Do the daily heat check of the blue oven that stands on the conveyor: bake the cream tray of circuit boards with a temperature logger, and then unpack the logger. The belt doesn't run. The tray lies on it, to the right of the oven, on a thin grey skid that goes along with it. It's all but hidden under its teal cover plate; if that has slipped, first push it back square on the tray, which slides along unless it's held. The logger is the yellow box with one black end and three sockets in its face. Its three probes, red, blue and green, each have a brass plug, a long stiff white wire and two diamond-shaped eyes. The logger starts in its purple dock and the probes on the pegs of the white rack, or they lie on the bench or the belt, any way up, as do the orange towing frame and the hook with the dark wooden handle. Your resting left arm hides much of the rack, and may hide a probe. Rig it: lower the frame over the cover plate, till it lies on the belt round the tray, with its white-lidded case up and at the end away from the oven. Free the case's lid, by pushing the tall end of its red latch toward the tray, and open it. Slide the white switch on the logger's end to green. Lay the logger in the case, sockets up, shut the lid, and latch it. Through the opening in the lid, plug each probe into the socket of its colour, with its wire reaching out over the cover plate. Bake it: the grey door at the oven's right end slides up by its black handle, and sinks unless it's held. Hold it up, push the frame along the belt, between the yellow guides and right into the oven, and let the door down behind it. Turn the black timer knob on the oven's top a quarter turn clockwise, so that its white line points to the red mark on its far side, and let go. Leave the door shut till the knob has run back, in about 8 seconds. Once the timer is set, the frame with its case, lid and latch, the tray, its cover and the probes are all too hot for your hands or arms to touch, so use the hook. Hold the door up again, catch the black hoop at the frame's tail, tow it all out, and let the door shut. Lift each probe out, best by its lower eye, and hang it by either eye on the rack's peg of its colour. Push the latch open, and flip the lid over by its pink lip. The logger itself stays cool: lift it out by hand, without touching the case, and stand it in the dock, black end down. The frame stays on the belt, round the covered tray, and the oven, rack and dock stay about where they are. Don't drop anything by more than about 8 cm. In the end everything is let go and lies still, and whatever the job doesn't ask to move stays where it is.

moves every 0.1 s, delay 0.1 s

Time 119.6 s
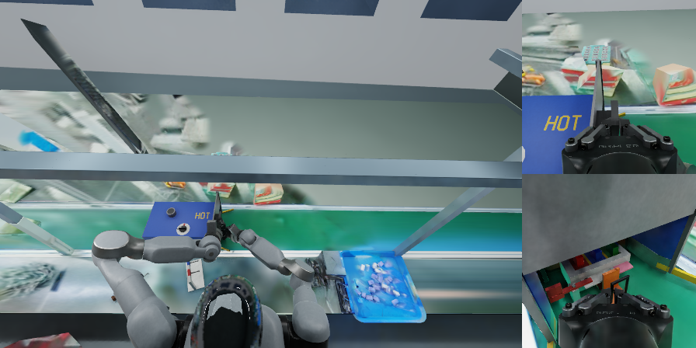C549 R437829414432556546558503581005e552762321 L449773405497558581600502502012e368691326

R486495497e494495507
R486496497e494494507
R488499497
R490502497
R493502496
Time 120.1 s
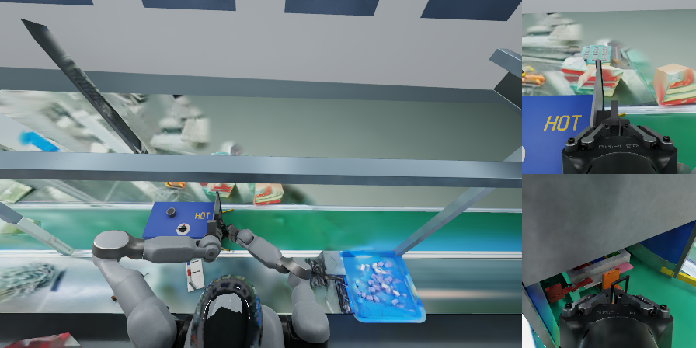C549 R434829414431555547558503581005e550761323 L449773405497558581600502502012e368691326

R495501495
R495501495
R495501495
R495501495
R495501495
R495501495
R495501495
R495501494
R495501494
R495501495
R495501495
R495501494
R496501494500499500525
R496501495500499500525
R506494490500500500520
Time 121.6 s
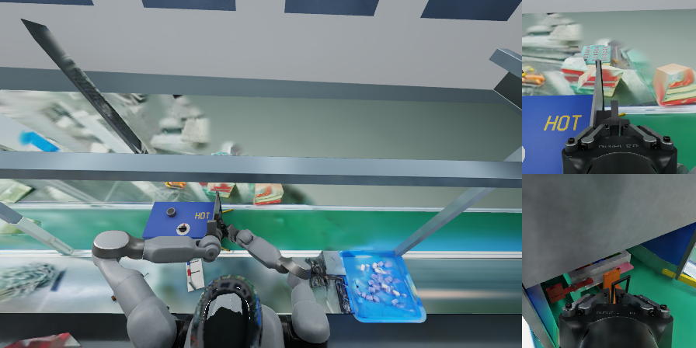C549 R433829413431555546557503582024e552761323 L449773405497558581600502502012e368691326

R518486488500500500506
R532482491
R539480497
R549479495501499501500
R554477490502498501500
